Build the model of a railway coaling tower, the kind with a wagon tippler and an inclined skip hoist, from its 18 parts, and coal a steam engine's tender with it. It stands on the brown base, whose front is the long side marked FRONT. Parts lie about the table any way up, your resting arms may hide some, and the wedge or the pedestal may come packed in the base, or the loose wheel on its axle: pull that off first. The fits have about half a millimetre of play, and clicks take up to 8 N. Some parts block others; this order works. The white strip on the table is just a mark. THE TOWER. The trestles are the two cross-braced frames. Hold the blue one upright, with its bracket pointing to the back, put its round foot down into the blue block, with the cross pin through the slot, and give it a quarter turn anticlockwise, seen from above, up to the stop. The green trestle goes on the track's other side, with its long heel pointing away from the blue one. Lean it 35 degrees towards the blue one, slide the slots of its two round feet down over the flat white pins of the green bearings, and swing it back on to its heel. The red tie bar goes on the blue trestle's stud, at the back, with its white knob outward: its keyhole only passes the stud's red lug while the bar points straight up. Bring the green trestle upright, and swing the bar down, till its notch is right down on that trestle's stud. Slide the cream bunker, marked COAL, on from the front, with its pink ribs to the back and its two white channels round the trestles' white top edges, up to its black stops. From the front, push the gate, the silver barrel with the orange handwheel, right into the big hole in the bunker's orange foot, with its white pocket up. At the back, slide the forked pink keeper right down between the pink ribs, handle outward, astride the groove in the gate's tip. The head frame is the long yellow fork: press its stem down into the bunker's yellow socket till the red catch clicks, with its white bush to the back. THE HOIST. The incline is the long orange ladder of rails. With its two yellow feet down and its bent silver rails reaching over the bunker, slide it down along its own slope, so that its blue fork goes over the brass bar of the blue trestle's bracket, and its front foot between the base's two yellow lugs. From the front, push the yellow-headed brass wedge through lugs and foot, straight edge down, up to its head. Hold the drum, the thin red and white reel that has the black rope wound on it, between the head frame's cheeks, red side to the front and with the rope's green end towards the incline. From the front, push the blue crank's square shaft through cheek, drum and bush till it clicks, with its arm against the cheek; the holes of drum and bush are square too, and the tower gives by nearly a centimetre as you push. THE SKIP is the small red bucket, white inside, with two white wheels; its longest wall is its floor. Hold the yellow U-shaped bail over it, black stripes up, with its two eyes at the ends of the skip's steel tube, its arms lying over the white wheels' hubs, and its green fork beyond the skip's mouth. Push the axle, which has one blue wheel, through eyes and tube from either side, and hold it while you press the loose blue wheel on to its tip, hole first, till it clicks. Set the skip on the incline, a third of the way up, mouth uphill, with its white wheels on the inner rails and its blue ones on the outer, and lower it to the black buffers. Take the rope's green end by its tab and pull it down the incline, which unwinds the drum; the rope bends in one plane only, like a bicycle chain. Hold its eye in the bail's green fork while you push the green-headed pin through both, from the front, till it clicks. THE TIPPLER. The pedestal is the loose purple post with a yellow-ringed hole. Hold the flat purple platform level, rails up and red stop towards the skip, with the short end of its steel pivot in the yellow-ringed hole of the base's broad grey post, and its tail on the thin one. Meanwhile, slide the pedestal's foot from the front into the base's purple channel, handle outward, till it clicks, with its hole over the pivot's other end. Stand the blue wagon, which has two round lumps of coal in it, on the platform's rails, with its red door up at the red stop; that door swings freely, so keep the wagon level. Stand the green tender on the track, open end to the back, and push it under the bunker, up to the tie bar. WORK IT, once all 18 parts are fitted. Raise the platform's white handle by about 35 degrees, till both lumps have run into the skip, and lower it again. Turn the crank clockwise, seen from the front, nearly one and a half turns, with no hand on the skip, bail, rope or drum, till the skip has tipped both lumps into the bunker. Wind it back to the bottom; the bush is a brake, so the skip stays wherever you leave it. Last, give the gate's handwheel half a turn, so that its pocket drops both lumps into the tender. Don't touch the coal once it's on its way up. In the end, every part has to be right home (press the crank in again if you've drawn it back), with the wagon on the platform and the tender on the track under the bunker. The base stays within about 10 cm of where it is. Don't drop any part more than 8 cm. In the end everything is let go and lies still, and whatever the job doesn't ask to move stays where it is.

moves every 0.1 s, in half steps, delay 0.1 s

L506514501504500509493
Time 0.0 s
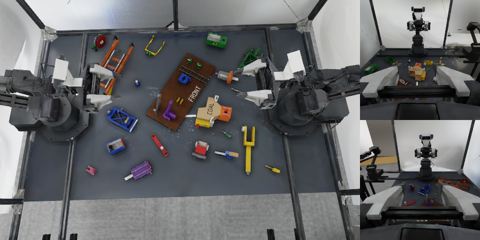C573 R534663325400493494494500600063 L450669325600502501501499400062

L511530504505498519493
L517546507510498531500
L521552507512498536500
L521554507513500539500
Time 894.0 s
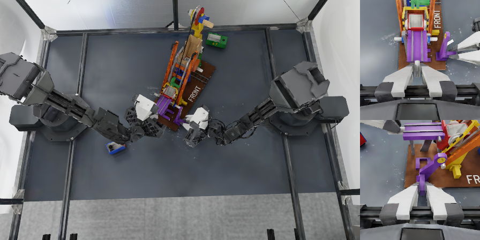C573 R495736319425550544551502586010 L470722321536573558586499449011

L510502494
L507502495
L504502497
hold
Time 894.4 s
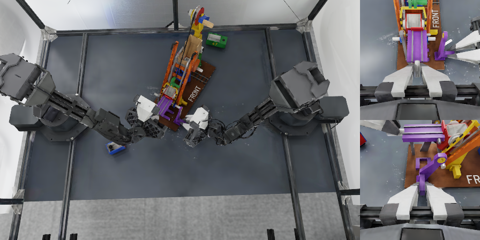C573 R495736319425550544551502586010 L471722320536573558585500448011

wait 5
L498502503502498501490
hold
hold
hold
hold
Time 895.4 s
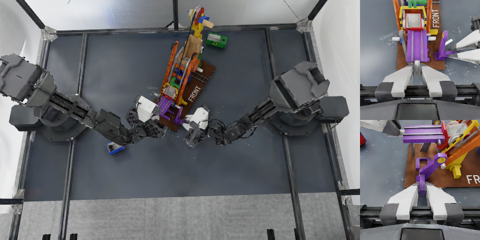C573 R495736319425550544551502586010 L471723321535572559585501448011

hold
L499498502
L497498501
L496500503
L495500504
L493500505
L493500505
L490500506
L487500507
L487500507
L489498508
L490498506
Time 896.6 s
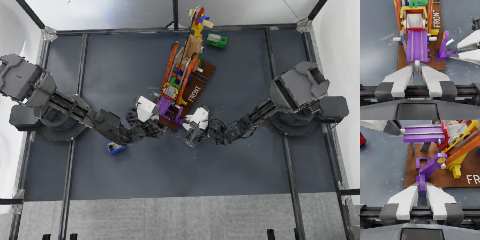C573 R495736319425550544551502586010 L470723321535572559585501448011

L490498506
L491498504
L493498505
L494498503
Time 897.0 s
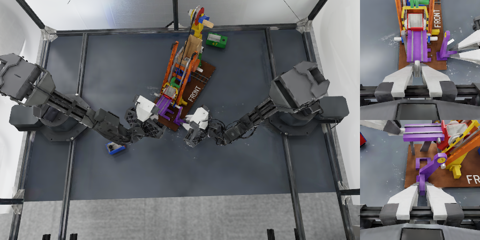C573 R495736319425550544551502586010 L470723321536572559585501448011

L496500503
hold
L500500500
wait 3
L506500497
L510500494
L513500493
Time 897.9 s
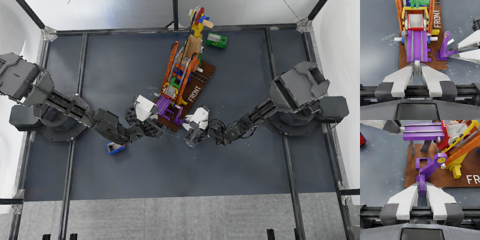C573 R495736319425550544551502586010 L470722321536573559585500448011

L511502492
L512500495
L509502496
L509502496
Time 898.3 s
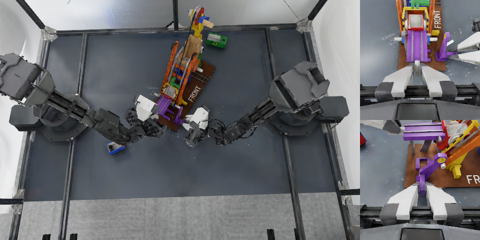C573 R495736319425550544551502586010 L470722321535573559586500449011

L507502495
L507502495
L506502497
L504502497
L504500497
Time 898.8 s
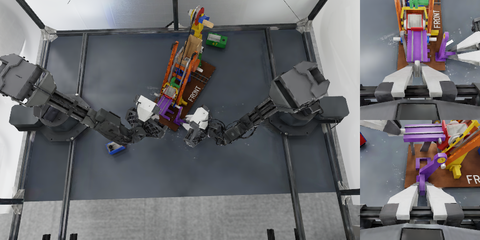C573 R495736319425550544551502586010 L471723321535573559586500449011

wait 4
L499502502
L497502501
hold
hold
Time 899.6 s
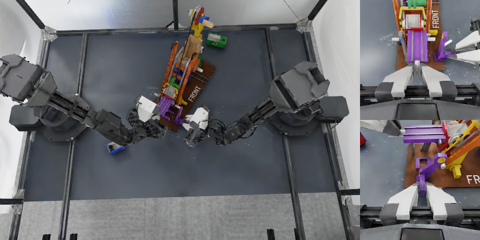C573 R495736319425550544551502586010 L471723321535572559585501448011

L496502503
hold
hold
L496502503
L496500503
L496502503
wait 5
L496500503
L496500503
L496498503
L495498502
L496498503
L500500500
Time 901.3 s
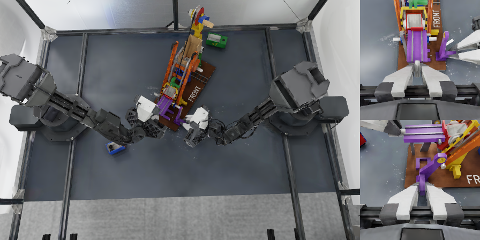C573 R495736319425550544551502586010 L470723321536572559585501448011

L500500500500500500490
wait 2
L496500503
L495500504
L495502504
L498504503
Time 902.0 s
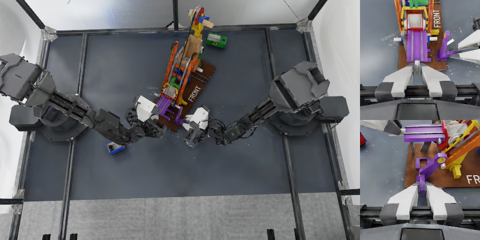C573 R495736319425550544551502586010 L470723321536572559585501447011

L497504501
L496504500
L497502498
L497502498
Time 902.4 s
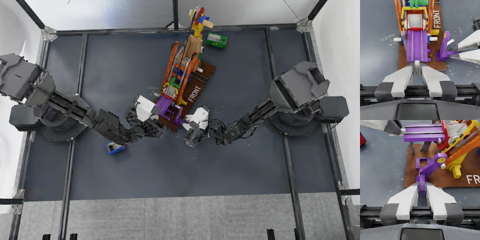C573 R495736319425550544551502586010 L470723321536572559585501447011

L497500498
L496500500
L496496500
L497498501
L498498503
L500498504
hold
L501500503
L501500503
L499502502
L499500502
L498500499
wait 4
L496500503
L496500503
L494500506
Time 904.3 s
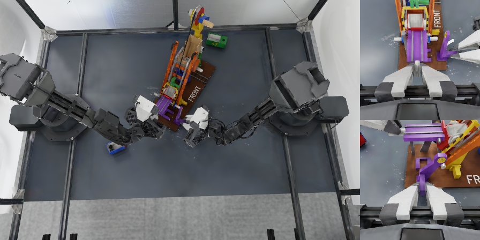C573 R495736319425550544551502586010 L470723321536572559585501447011

L494500503
L494500503500502500490
L495502504
L496502503
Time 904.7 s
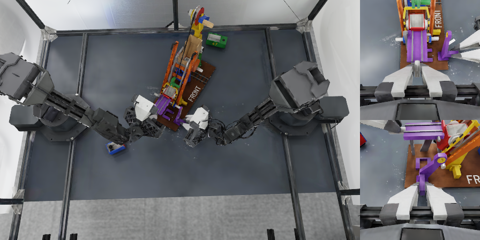C573 R495736319425550544551502586010 L469723322536572559584501446011

hold
hold
hold
L499500502501500498490
L502498501
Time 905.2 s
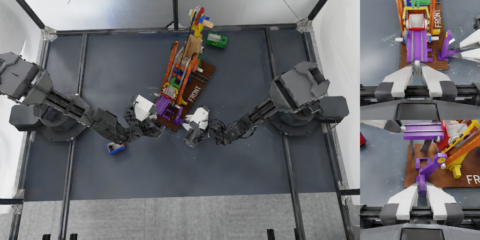C573 R495736319425550544551502586010 L469723322537572559584501446011

hold
hold
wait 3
L501498498
L501498498500502500490
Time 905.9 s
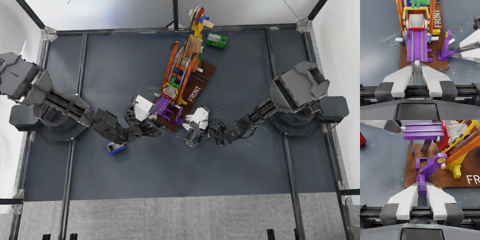C573 R495736319425550544551502586010 L469723322537572559584501446011

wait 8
L498500499
hold
hold
hold
hold
hold
hold
R495500504
R491502509503498499491
R489502508
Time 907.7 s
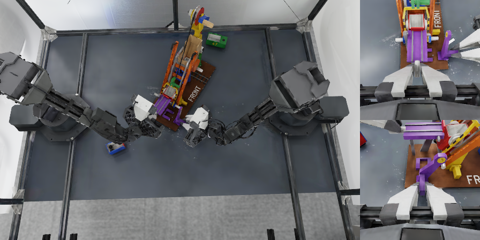C573 R495736319425549543551501586010 L469723322538572559584501445011

R489504512504500497491
R489508512
R490508510
R496510507
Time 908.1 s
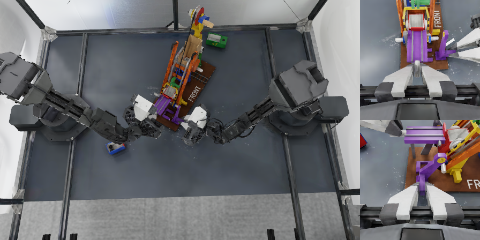C573 R493736321425549544551500586010 L469723322538572559584501445011

R498508503
R498508503
R498508503
R498508503
R500506504
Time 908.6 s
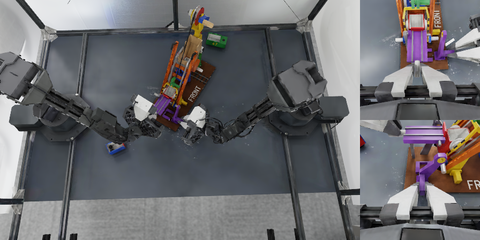C573 R493736321425549544551500586010 L469723322538572559584501445011

R499502502
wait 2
R498502503502500501491
R497502505
R498502503
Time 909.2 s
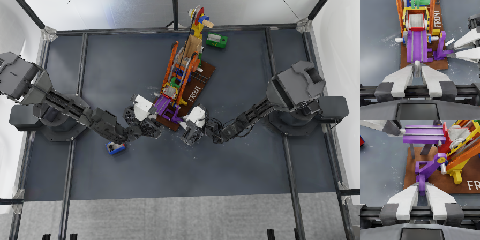C573 R492736321425549544550499587010 L469723322538572559584501445011

R500502504
R500504504
R500502504
R502502505
R501502503
R500504504
R501502503
R500500500
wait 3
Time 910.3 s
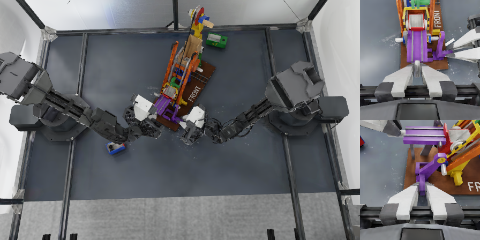C573 R492736322425548544550499586010 L469723322538572559584501445011

R499498502
R499498506
R499500506
R500500500
R500500500
hold
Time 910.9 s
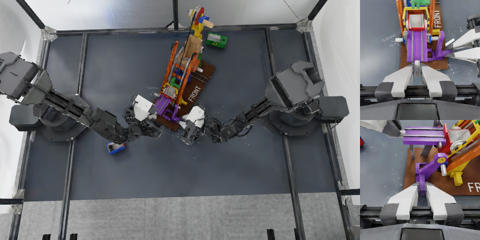C573 R492736322425549544550499586010 L469723322538572559584501445011

hold
R499500502
hold
R499500502
R497500505
R496502507
R496500507
R497500505
R500500500
hold
R502498501
R500498500
R503494499
R503494499
R504492497
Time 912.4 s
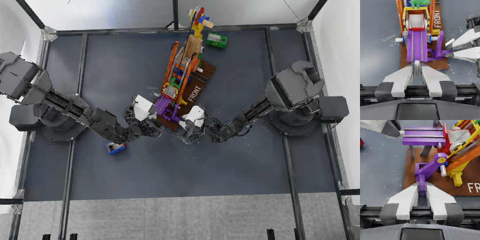C573 R492736322425549544550499586010 L468723322538572559584501445011

R502492497
R501492498
R499492502
R499494502
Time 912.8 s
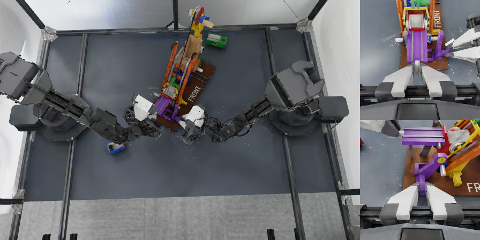C573 R492736322425549545550499586010 L468723322538572559584501445011

R497496501
R498496499
R497496498
R496496495
R496494495
R496492495
R497492494
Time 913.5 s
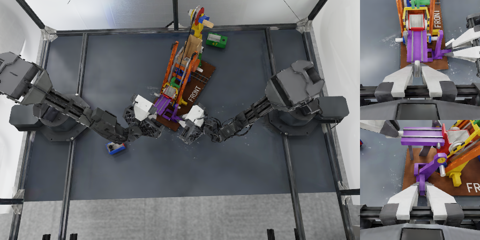C573 R492736323425549545551498586010 L468723322538572559584501445011

R496490495
R497490496
R499488497
R498490499
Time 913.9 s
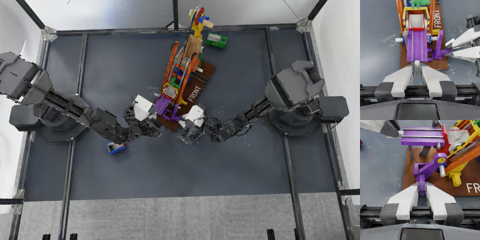C573 R492736323425549545551498586010 L468723322538572559584501445011

R500492500
R500494500
R500494500
R498494495
R500494496
R500494496
R500494496
R500492496
R500494496
R500494496
R498494495
R500496496
R499496497
R499494497
R499496497
R499496497
R499498497
R499498497
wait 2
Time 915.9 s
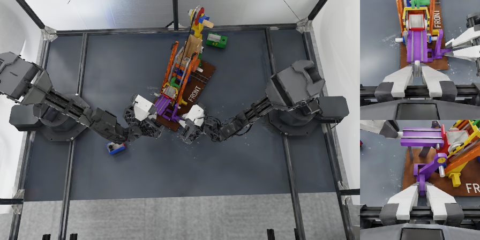C573 R492736323425549545551499586010 L468723322538572559584501445011

R497498501
R496498500
R495498502
R492496502
R491498504
R489498503
R490496501
R490498501
R490498501
R490498501
R491498504
R500500500
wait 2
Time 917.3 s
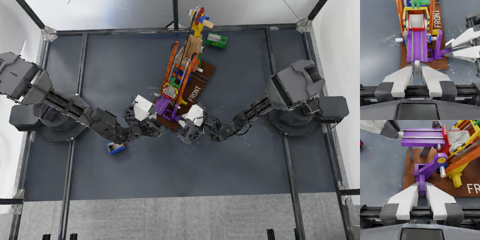C573 R491736323425550544551499586010 L468723322538572559584501445011

hold
R501504498500500500491
R504508497499500497491
R504508497
R504506497
R504506497
R504506497
R503506499
R504506497
R504508500
R503506499
R501504498
R503506499
R503506502
R503506499
R503506499
R502504501
R502504501
R503504499
R503504499
R503504499
hold
R503504499
R503504499
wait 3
R506502497
R512500495
R517500491
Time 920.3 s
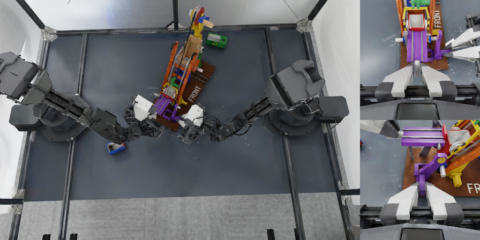C573 R492736322425550544551499586010 L468723322538572559584501445011

R513498493
R510500494
R506498497
R505498498
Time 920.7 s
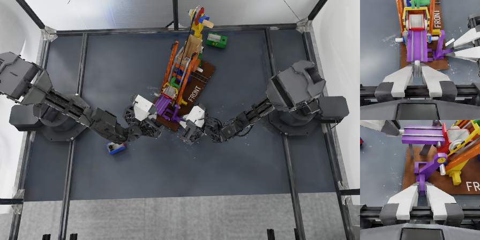C573 R493736322425549545550498586010 L468723322538572559584501445011

R506500497
R506500497
R505498498
R504500497
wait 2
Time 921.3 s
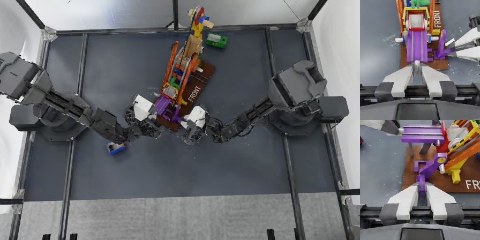C573 R493736322426550544551499586010 L468723322538572559584501445011

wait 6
R495500502
R491498504
R492498502
R494500503
R494498503
R494500503
R492498502
R494500503
R494500503
R494500503
R491500504
R490500506
R491500504
R491500504
R490500501
R492500502
R491500504
R491500504
R491500504
R490500501
R489500503
R490502506
R489502508
R490502506
R490502506
R491502504
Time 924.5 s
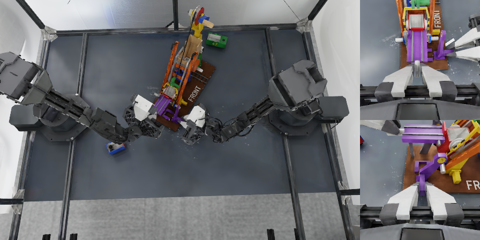C573 R493736321425550544550499587010 L468723322538572559584501445011

R492502507
R492502507
R493500505
R495502504
R496502507
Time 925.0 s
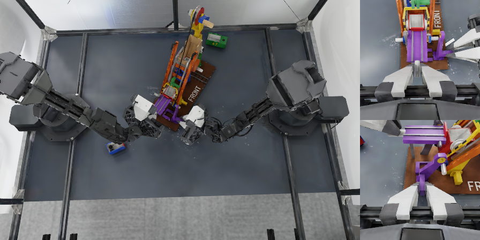C573 R492736321425550544550499587010 L468723322538572559584501445011

R499502506
R500502504
R502502505
R502500505
R501500507
R499500506
R498502508
R496502507
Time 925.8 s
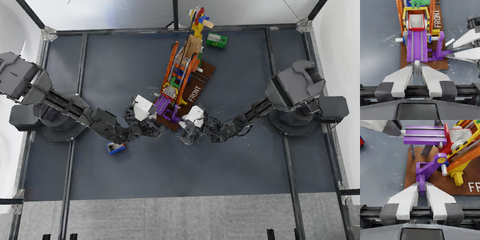C573 R492736322425550544550499587010 L468723322538572559584501445011

R495502509502502501491
R498502508
R500500500500500500491
hold
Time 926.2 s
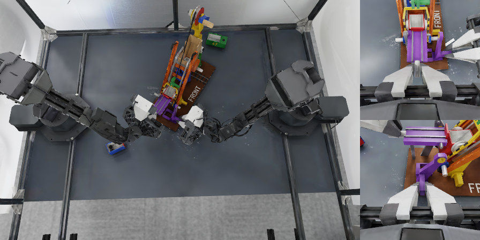C573 R491736322425550544550499587010 L468723322538572559584501445011

R500498500
R503496499
R503496499
R504494497
R504492497
R503492499
R502492501
R499492502
